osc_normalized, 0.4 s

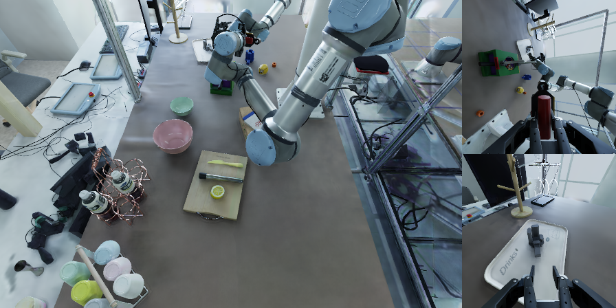R 512 -505 76, 41 -57 -71, -81 -59 0, 41. L 355 33 419, -25 -87 -41, -11 -40 91, 27. Camera 397 1114 1000, 1 -59 -81, -100 -2 1

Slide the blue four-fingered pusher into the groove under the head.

[-0.529, 0.416, -0.025, -0.002, -0.004, -0.580, 0.04, 0.000, 0.000, 0.000, 0.000, 0.000, 0.000, 1.00]
